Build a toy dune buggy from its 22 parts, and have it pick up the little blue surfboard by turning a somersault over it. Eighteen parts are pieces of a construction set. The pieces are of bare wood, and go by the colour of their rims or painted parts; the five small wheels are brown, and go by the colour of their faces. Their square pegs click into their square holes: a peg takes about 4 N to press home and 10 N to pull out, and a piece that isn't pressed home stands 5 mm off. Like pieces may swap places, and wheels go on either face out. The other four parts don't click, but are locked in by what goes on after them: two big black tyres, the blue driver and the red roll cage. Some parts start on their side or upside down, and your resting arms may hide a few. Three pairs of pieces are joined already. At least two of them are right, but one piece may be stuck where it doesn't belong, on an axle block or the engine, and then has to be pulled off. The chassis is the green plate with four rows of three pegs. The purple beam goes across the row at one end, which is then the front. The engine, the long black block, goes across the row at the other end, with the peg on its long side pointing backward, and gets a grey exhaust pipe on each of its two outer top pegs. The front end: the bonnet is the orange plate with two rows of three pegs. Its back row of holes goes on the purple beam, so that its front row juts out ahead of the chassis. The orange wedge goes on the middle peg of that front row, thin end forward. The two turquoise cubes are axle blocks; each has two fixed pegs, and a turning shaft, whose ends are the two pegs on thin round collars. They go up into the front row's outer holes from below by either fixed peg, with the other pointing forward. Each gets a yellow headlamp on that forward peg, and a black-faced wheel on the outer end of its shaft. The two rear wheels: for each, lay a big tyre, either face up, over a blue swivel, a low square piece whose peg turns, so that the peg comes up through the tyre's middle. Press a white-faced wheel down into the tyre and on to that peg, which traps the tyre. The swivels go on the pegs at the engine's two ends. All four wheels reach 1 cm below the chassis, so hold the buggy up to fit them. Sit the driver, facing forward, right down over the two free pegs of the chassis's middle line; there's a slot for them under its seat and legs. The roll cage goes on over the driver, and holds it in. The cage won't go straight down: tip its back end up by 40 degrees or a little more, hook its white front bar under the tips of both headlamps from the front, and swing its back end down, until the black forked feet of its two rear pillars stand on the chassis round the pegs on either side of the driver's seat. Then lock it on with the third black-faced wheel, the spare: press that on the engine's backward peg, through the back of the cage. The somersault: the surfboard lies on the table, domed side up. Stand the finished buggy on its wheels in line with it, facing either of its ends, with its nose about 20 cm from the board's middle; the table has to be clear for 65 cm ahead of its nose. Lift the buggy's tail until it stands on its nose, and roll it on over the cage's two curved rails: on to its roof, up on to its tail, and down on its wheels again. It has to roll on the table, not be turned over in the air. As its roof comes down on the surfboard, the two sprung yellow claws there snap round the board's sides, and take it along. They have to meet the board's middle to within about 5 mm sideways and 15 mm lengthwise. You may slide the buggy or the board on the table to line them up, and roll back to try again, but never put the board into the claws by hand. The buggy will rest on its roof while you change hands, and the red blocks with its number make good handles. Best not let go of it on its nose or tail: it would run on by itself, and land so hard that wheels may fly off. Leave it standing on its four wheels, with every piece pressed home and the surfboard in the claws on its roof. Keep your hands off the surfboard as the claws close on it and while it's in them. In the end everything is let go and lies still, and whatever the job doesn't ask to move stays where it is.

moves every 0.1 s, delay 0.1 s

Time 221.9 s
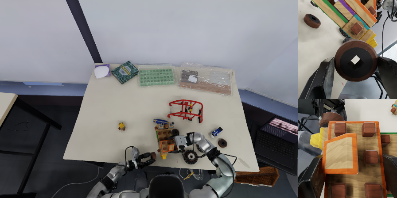C562 R528722293414550486483497598063e589688259 L510728280594507533529433432051e441707230

L502498498
L501499498
hold
hold
